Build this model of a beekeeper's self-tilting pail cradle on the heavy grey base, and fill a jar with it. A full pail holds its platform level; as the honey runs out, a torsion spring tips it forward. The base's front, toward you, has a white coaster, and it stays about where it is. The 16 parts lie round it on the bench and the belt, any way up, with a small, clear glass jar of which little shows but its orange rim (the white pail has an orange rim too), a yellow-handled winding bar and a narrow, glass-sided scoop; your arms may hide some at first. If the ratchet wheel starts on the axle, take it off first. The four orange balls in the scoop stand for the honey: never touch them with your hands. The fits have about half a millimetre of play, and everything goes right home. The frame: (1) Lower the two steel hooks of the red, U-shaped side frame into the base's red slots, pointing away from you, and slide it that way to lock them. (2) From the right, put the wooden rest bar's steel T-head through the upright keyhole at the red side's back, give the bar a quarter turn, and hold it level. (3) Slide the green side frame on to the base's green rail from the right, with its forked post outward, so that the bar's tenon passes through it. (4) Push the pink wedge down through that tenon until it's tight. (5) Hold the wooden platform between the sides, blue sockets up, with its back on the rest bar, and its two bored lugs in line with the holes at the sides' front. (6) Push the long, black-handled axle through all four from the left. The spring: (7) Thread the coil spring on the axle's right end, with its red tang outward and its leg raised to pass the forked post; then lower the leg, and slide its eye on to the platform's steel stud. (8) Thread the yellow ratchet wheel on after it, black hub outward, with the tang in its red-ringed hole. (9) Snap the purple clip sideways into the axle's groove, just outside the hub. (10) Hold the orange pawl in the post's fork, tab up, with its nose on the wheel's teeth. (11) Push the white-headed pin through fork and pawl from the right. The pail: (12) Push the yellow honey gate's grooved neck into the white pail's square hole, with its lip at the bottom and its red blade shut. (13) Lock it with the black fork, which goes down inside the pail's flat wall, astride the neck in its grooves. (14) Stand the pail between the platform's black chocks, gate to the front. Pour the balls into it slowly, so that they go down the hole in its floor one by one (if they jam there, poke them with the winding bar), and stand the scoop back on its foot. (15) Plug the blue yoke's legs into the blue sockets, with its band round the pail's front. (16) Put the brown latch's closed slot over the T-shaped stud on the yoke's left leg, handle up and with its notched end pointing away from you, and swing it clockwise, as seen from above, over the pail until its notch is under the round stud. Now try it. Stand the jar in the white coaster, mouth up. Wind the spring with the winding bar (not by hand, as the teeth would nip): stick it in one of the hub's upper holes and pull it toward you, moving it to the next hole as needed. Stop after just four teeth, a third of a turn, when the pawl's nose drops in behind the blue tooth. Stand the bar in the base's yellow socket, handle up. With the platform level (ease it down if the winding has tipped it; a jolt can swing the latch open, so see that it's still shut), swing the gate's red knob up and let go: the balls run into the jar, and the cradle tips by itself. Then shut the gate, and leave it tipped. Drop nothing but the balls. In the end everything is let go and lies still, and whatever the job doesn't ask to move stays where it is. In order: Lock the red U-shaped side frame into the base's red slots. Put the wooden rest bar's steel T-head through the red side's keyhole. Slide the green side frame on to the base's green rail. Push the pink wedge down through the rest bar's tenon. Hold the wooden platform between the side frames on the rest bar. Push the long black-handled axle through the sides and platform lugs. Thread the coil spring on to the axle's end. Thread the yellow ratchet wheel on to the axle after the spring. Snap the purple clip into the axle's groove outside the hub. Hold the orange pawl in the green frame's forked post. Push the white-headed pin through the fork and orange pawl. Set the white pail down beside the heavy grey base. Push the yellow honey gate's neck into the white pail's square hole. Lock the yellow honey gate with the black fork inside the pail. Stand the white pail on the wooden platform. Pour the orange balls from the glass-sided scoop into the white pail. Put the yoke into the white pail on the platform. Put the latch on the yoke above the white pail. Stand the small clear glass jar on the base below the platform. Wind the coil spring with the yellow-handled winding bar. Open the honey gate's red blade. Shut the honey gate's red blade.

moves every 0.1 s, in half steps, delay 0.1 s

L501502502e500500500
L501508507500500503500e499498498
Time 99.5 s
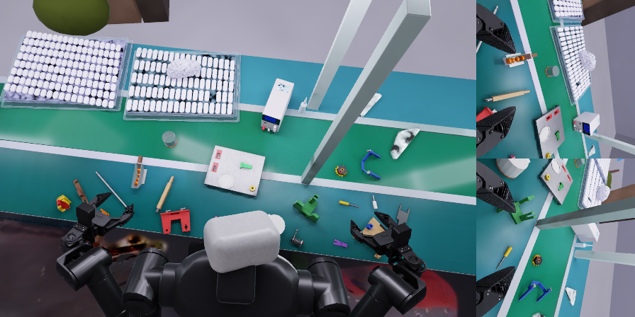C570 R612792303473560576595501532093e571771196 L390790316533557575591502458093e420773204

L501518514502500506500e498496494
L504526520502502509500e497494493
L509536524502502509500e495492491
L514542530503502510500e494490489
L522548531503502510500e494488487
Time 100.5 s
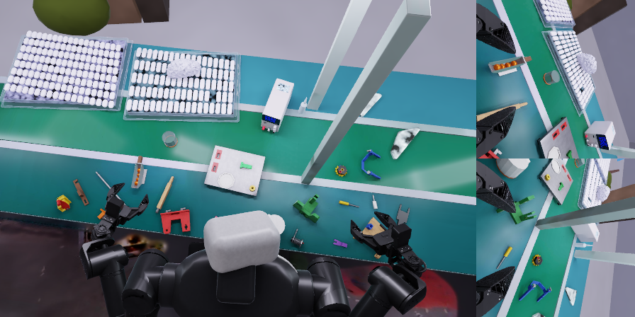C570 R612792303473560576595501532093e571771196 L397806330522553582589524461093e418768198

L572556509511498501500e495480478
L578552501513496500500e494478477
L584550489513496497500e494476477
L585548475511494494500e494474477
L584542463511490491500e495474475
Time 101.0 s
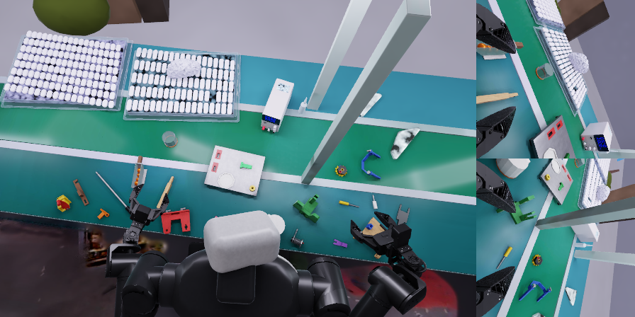C570 R612792303473560576595501532093e571771196 L413817332516541590590531470093e417763193

L582536452510488490500e495472475
L577534440507488487500e497472477
L568528432506486485500e495472478
L561526425504484486500e495472478
L554522420503482485500e496472480
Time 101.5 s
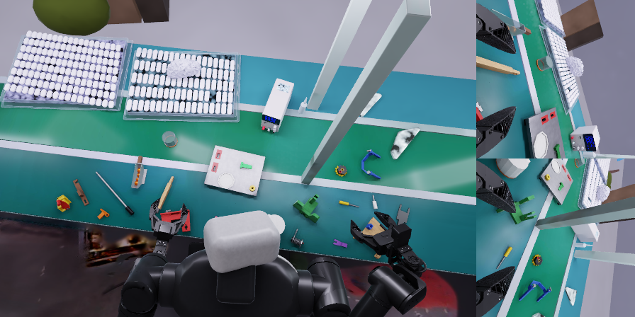C570 R612792303473560576595501532093e571771196 L431823318505530595596523488093e416755187

L547518418500482484500e498474481
L539516417497482484500e496474483
L533514420496482485500e496476485
L526512425496484488500e497478487
L521510434497488490500e497482490
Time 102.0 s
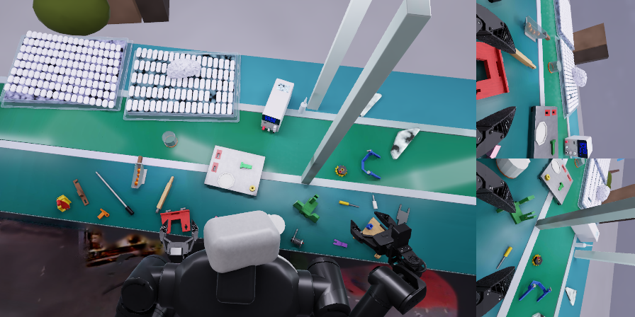C570 R612792303473560576595501532093e571771196 L437825301492529595599512504093e415750183

L516508446495490491500e498484491
L511506460495492494500e498488494
L507502477497496497500e497492497
L504500489e499498498
L502502496
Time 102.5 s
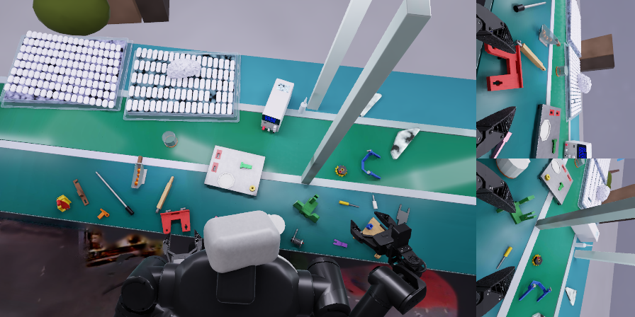C570 R612792303473560576595501532093e571771196 L440826292487532594599507511093e415747181

hold
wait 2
L502512499500498497500e502510506
L504540499501498494500e505532519
L504570502502496490500e506556536
L502584506504496492500e509570549
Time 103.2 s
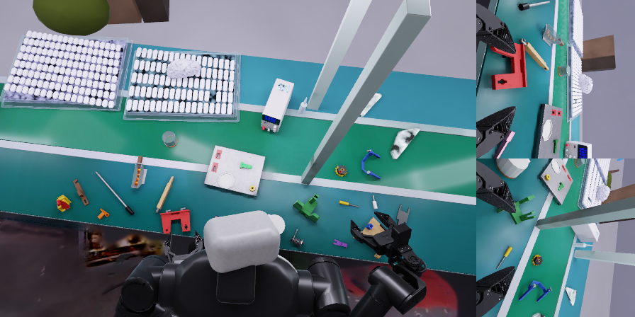C570 R612792303473560576595501532093e571771196 L440833291487532594599503513093e415752184

L498576510503498495500e509564549
L496550508e506542536
L499522506e503518516
L501506502
hold
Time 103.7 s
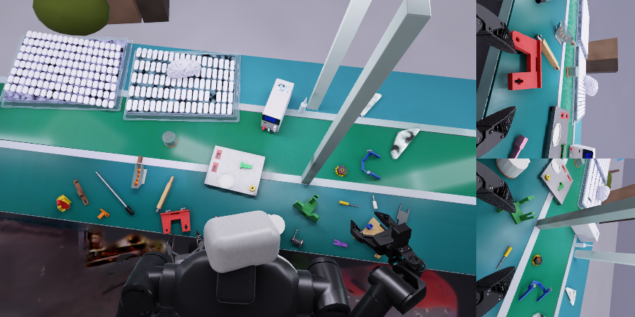C570 R612792303473560576595501532093e571771196 L440844292486531594599501514093e416761192

hold
hold
L499504511500496500460
L500508523500496500460
L500506523500498500461
L498508523500498500475
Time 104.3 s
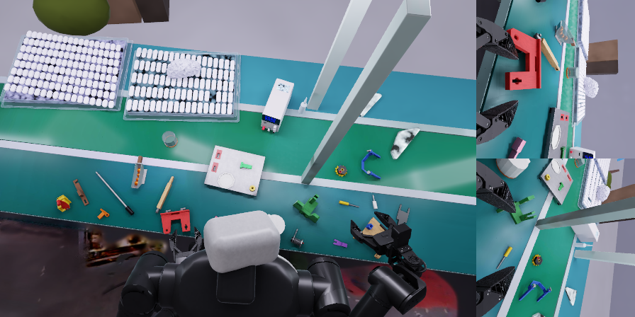C570 R612792303473560576595501532093e571771196 L440844295485531594599501516066e417763193

L497510525500500500491
L495508529e486516524
L495506522e482512522
L498506517
L500506513
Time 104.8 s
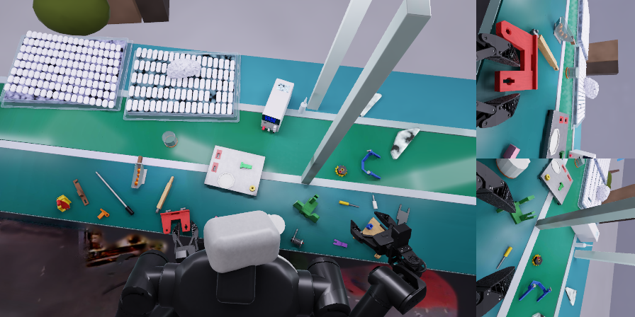C570 R612792303473560576595501532093e571771196 L439846301485530594599500516050e416766197

L499504508500500500460
L500502503500500500460
L500502500500500500460
L500502500500500500462
L500502500500500500462
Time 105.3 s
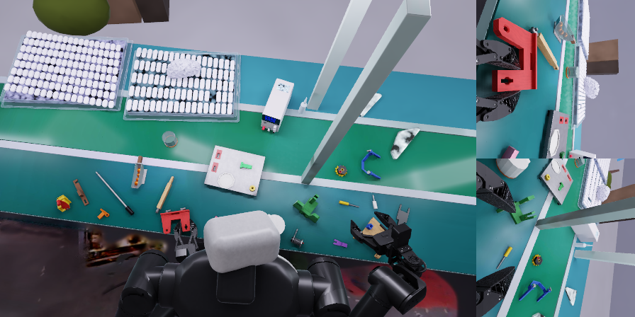C570 R612792303473560576595501532093e571771196 L439847302485530594599500516039e415766198

L502502499499500498462
L502490499
L502478499
L499468498
L498466501
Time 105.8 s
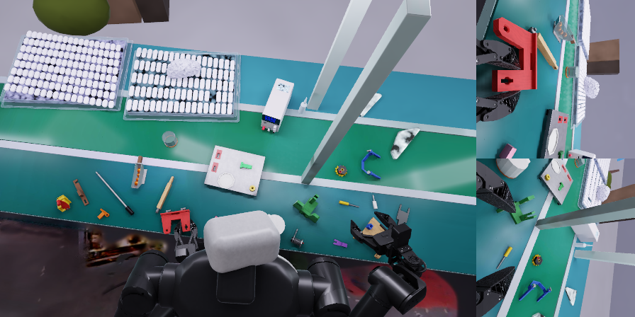C570 R612792303473560576595501532093e571771196 L439844302485531594599500516039e414765197

L497466503
L497466503
L497470503
L498482501
L498492501
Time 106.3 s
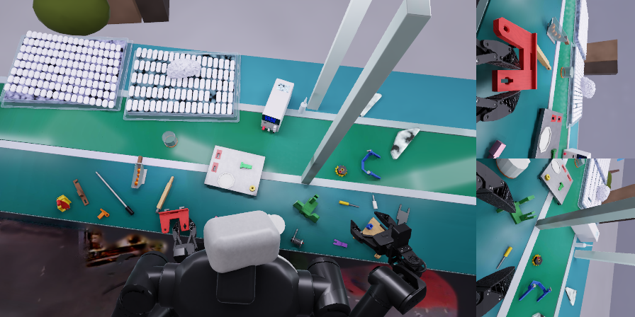C570 R612792303473560576595501532093e571771196 L439837302485531594599499516039e411761194

L498496501
L497496503
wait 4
L499496506502498499490e501504502
L500488523505494496490e502512512
L502476547510490487490e502522524
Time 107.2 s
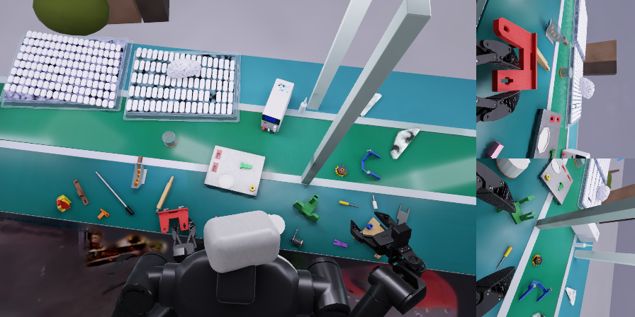C570 R612792303473560576595501532093e571771196 L438837303484530594599499517039e411761195

L507460569514486479490e502532537
L506448587517482473490e501540548
L511438602519480466490e502546563
L514432610520478461490e502550576
L518428614522478457490e502550588
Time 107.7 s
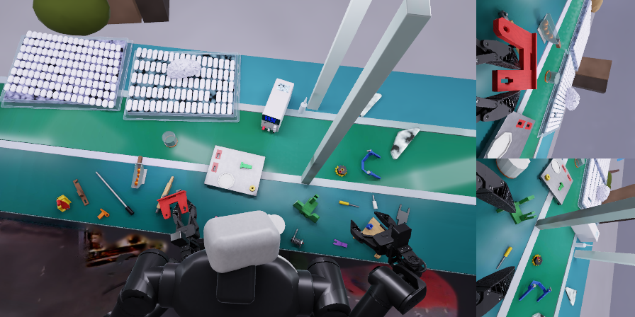C570 R612792303473560576595501532093e571771196 L438827322474524593591475532039e411769206

L525424616519480454490e501546600
L532426616515482449490e500540608
L541422614511486447490e499532617
L551426608507492448490e498522622
L562424602505496449490e498510628
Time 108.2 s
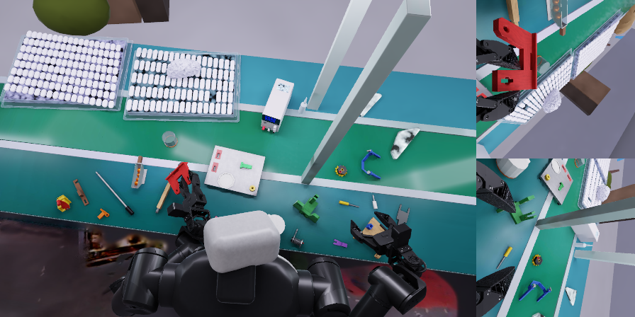C570 R612792303473560576595501532093e571771196 L443811349468529590564437543039e411779231

L571428594499500452490e499500629
L581430584495506455490e499488629
L582430570491510461490e498476625
L584432556488512466490e497466621
L582436541485512471490e499458614
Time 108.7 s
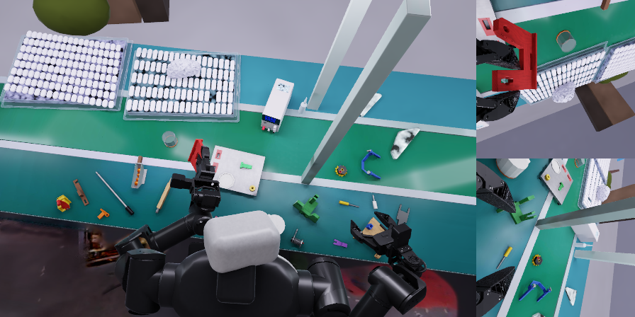C570 R612792303473560576595501532093e571771196 L461797368484547587534420549039e410777262

L577442528484514477490e499450604
L569446516483516483490e496446593
L558452508484514490490e497444582
L547458501484512493490e498444571
L537468495485512497490e497446559
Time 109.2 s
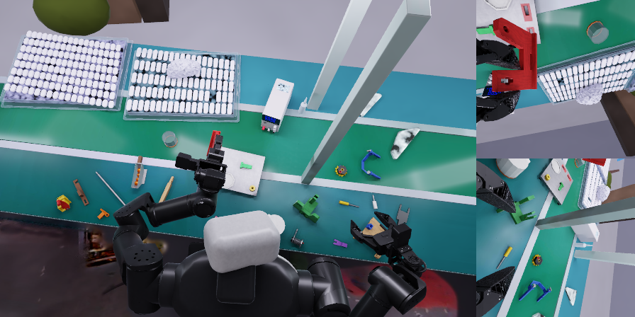C570 R612792303473560576595501532093e571771196 L477787372502563578527425560039e410765285

L528472493486510499490e496452549
L519478492490506500490e497460538
L512482493493504501490e499470527
L508492494496504501490e499482514
L502494499e498492504
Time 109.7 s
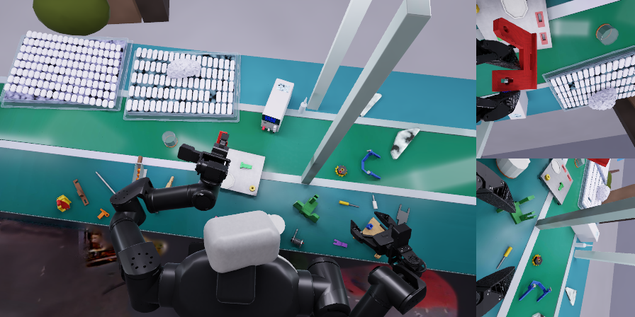C570 R612792303473560576595501532093e571771196 L483782370508571570530432567039e409755295

hold
hold
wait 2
L501504504498500501490e503500503
L493520513494498505490e505498503
L486540527488498510490e511498507
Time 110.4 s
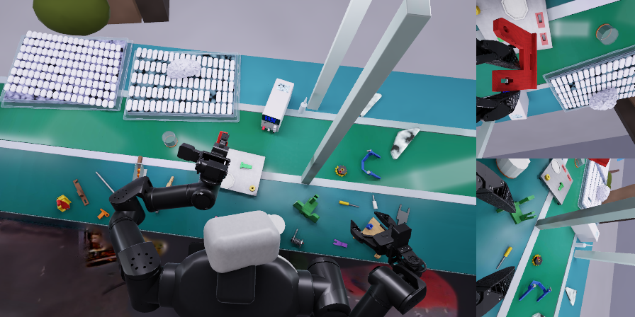C570 R612792303473560576595501532093e571771196 L482784371507573568531434568039e410754296

L476556537482496512490e513498510
L468568544476494514490e518496513
L461578544470494514490e523496515
L460584543465494510490e524494517
L459586536461494506490e527492517
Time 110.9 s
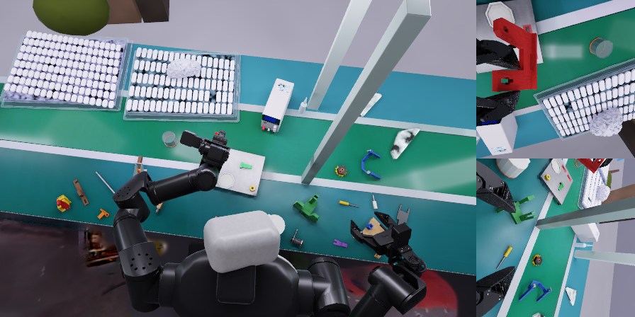C570 R612792303473560576595501532093e571771196 L476800378497586551536454581039e413754299

L463582525460494499490e527492517
L470576514461492493490e527492517
L481570505460492486490e529490517
L494558499464492481490e528490516
L500544497467492478490e527490514
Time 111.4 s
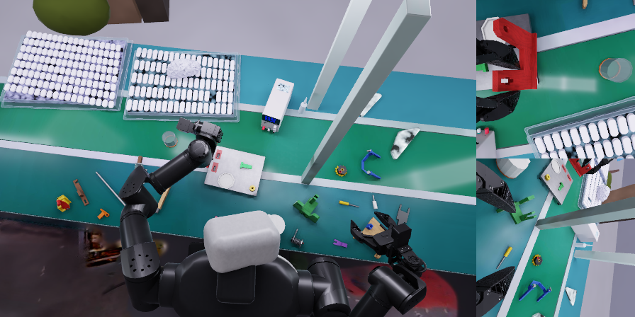C570 R612792303473560576595501532093e571771196 L470821381501599516531484594039e419752303

L511534494470492475490e524490514
L515524496477492475490e522492511
L515514496482492478490e516494507
L513508497488494482490e512496506
L510502500493496488490e508496504
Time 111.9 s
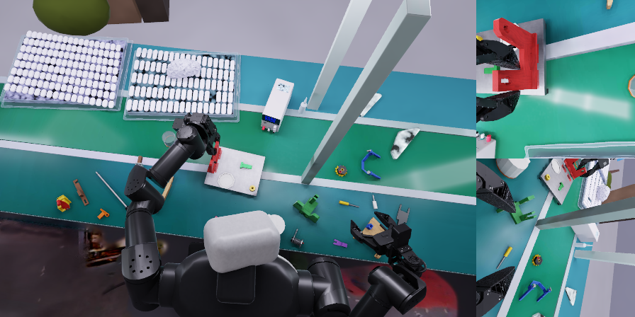C570 R612792303473560576595501532093e571771196 L473828379523597495524500597039e424750305

Le504498502
hold
L504498499
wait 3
L503502497
L502504496
L501506494
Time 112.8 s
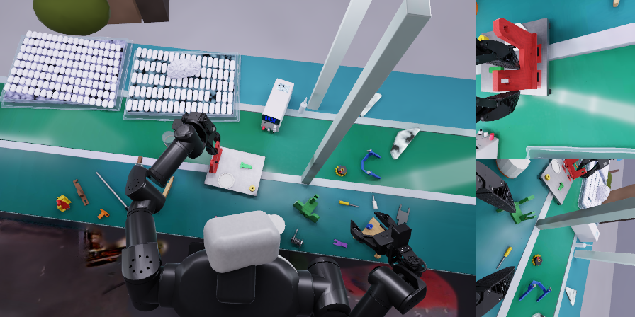C570 R612792303473560576595501532093e571771196 L474828379525597494523501597039e425750306

L500508497
L497510500
L497510500
L500510497
L500506497
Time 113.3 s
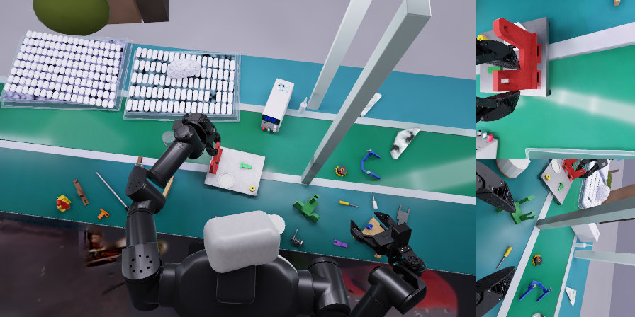C570 R612792303473560576595501532093e571771196 L474829379525597494523500597039e425750305

L500504497
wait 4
L499506498
L499508498
L499508498
L500506500
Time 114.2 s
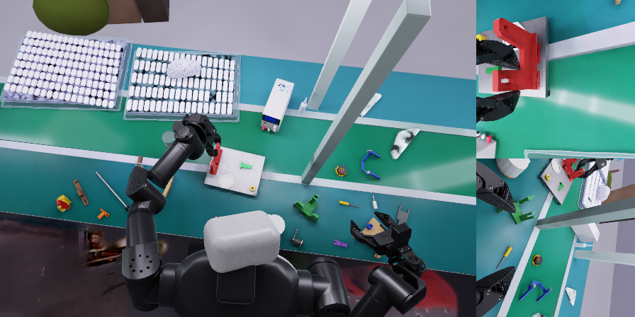C570 R612792303473560576595501532093e571771196 L474831378525597493523501597039e425750305

L500508500
L500506500
L499506498
L499508498
L500508500
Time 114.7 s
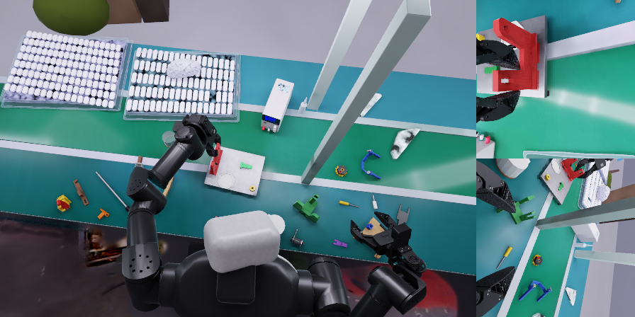C570 R612792303473560576595501532093e571771196 L474832379525597494523501597039e426751305

L502506499
hold
hold
hold
L502504499
L502506499
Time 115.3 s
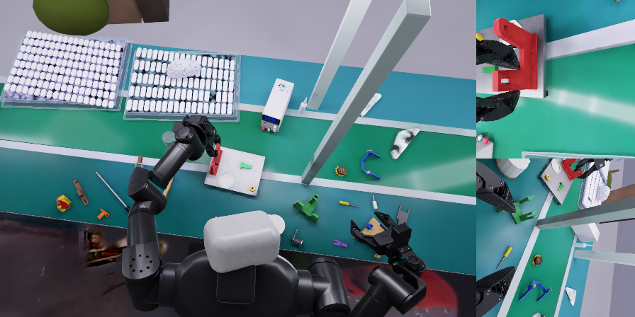C570 R612792303473560576595501532093e571771196 L474833379525597494523501597039e426751305

L502508499
L502508499
L500508500
L500506500
hold
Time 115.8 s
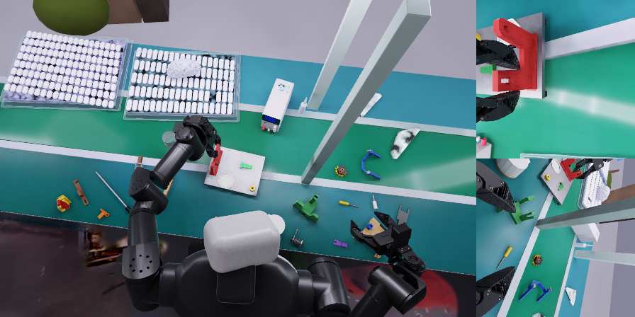C570 R612792303473560576595501532093e571771196 L474835379525597493523501597039e427751305

hold
hold
L501502502500502500507
L501502504
L502502506
L502502509
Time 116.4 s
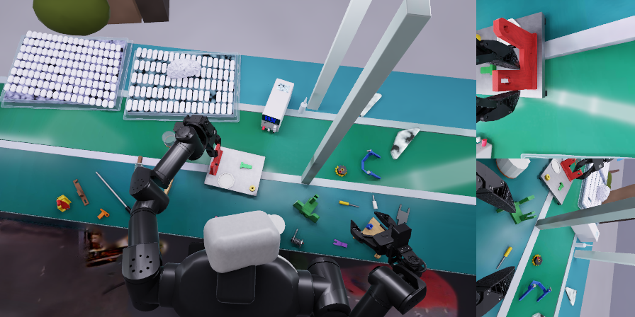C570 R612792303473560576595501532093e571771196 L474835379525597493524501597039e428750306

L503502510
L503502510
L502500509
L502500509
L502500509
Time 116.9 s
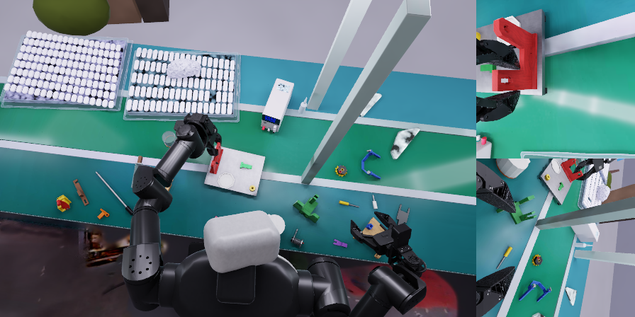C570 R612792303473560576595501532093e571771196 L474835381525597493524501597039e431749307

L502500509
L502500509
L501500507
L501500504
hold
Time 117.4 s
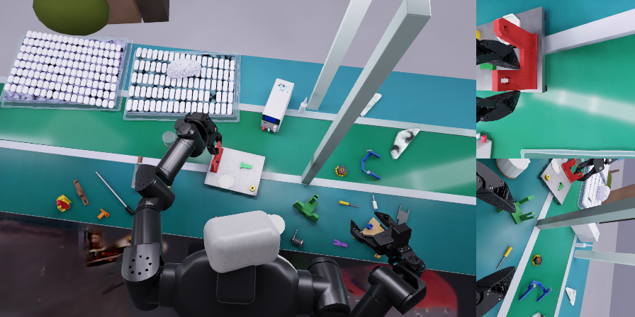C570 R612792303473560576595501532093e571771196 L475835382525597493524501597039e433748308

hold
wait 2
L500500503502500499514
L500500503500500500509
L498500501500500500506
hold
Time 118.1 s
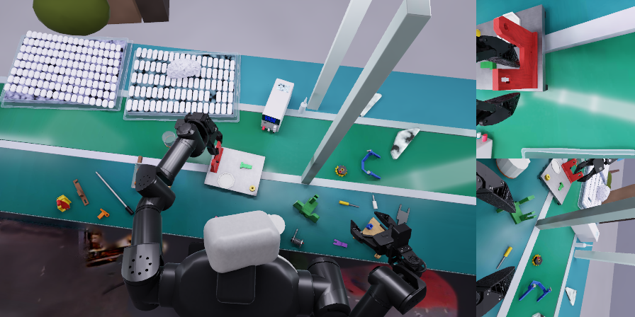C570 R612792303473560576595501532093e571771196 L475835382525597493524500597047e433748308

L496500498
L494500499
L490488500
L488476502
L487470503
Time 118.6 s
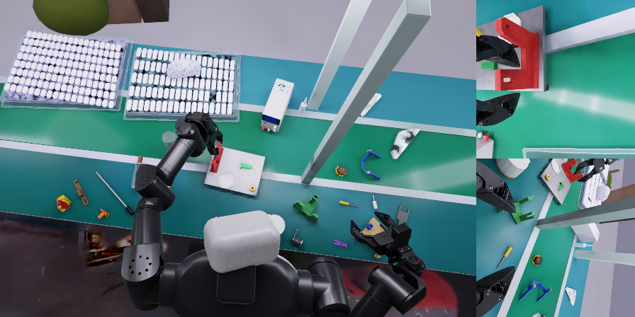C570 R612792303473560576595501532093e571771196 L475834382525597493524501597047e432748308

L487468503
L485468504
L488474504
L488474504
L487470503
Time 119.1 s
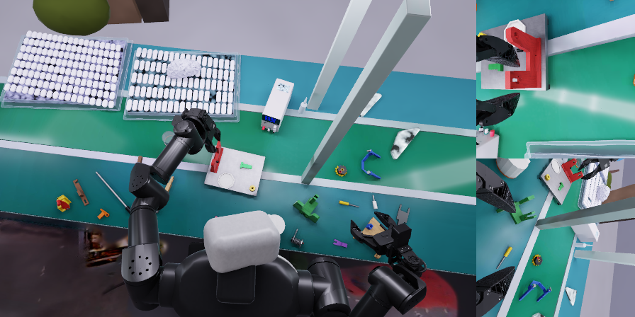C570 R612792303473560576595501532093e571771196 L473827382525597493525501597047e428747308

L485466504
L488466504
L488468504
L488474504
L490484503
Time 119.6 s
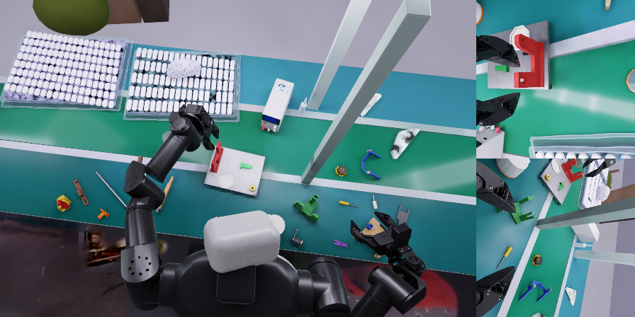C570 R612792303473560576595501532093e571771196 L471820383525597493525500597047e425745308

L493492501
L494496499
L494498499
L494498499
L494498499
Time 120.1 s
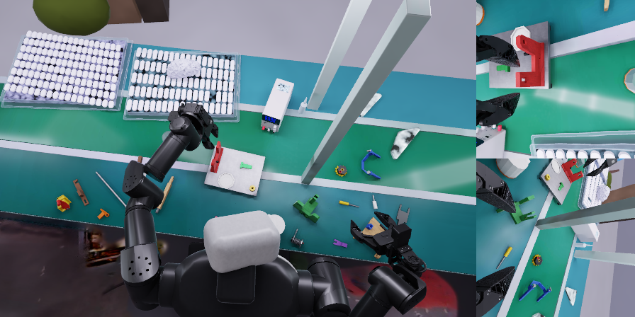C570 R612792303473560576595501532093e571771196 L471819383525597493525500597047e423745308

L493498501
L493498501
L494500499
L494498499
L494498499
L494498499
L494498499
L482498509504502505500e493496501
L451492537521510516500e476488499
L410480570541524531500e451478496
L378466588556540544500e426468491
L366458585563556552500e407460480
L368460556557568557500e394452467
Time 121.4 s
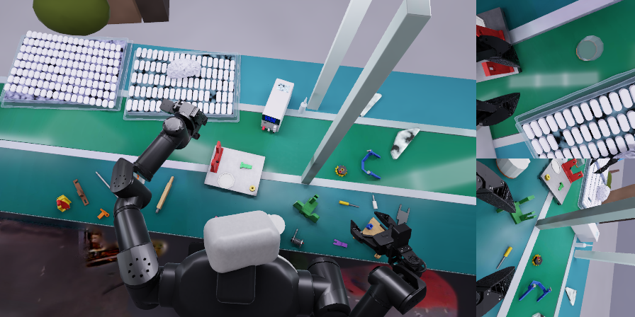C570 R612792303473560576595501532093e571771196 L449812401500596529553475581047e410739305

L378478514545580559500e385446454
L392510459530588556500e384444437
L400550393509588549500e386444420
L407586331489582540500e396448407
L416604285474574529500e408454399
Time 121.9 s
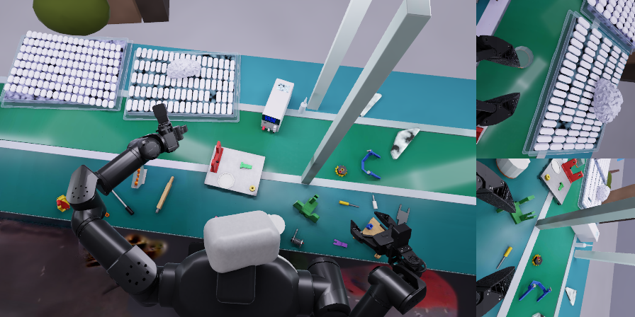C570 R612792303473560576595501532093e571771196 L424817387496584554599496514047e384727290

L428604258467564519500e424462397
L444592252462552510500e439472400
L463570276463540505500e458480413
L477546326472526500500e472488433
L490524395483514498500e484492459
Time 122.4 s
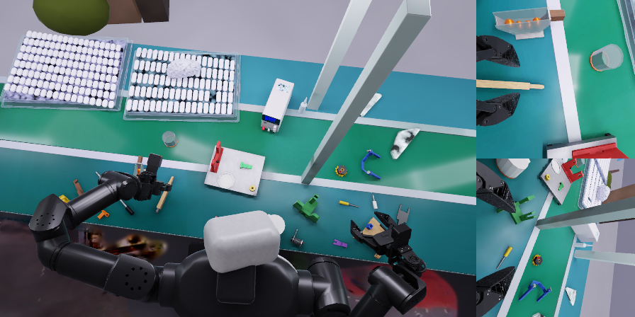C570 R612792303473560576595501532093e571771196 L413837336506596529596502471047e370720270

L495508455492506499500e493496482
L498500491
hold
hold
hold
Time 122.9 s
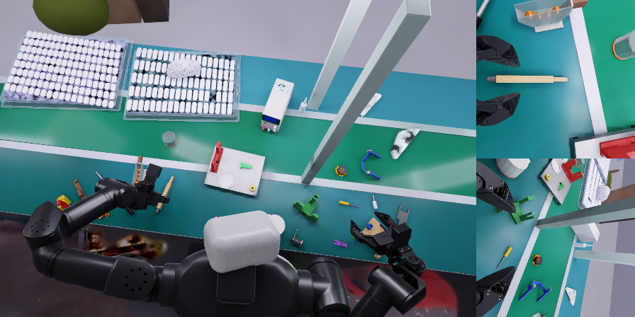C570 R612792303473560576595501532093e571771196 L412839326508597523594500467047e369719266

L498512504503500500483
L501522507502500499483
L501530504499500498486
L500524503500502500494
L500526503
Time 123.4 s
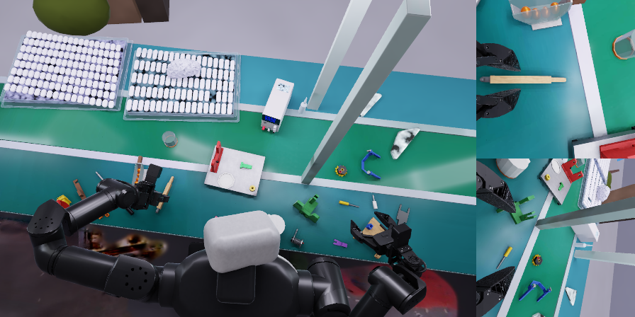C570 R612792303473560576595501532093e571771196 L412842328509597524594499467032e369720267

L501530504
L501530504
L501524502
L501518502
L500516503
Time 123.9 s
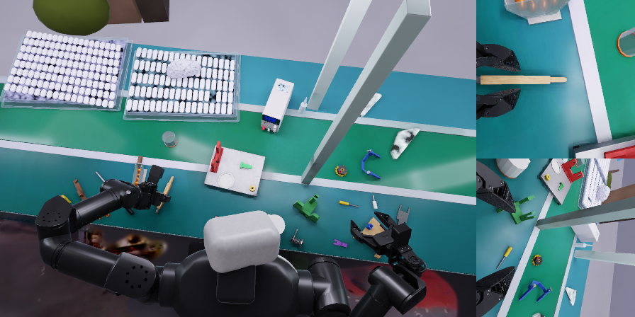C570 R612792303473560576595501532093e571771196 L413848329509597524594499466031e371722271

L498512501500500500469
L499506498498500501469
L499502498498500501478
L500502500500500500485
L500502500500500500485
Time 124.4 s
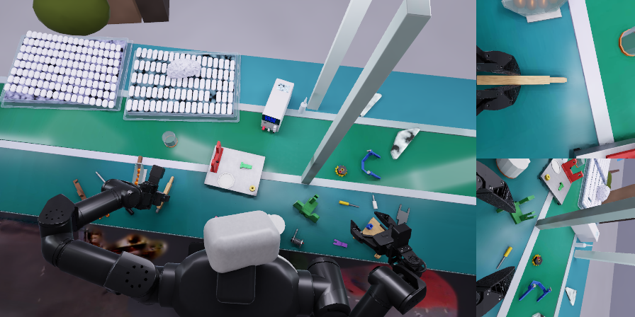C570 R612792303473560576595501532093e571771196 L413850329509597524594499466016e371723272

L500502500500500500485
L499490498
L499478498
L498468501
L501466507
L501468507
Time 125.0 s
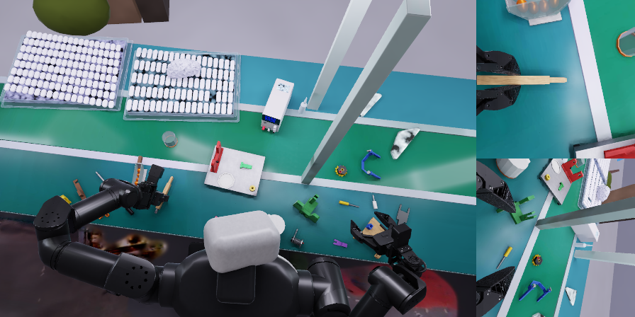C570 R612792303473560576595501532093e571771196 L413846328509597523594499466016e370721270

L501468504
L500470503
L501482504
L501494504
hold
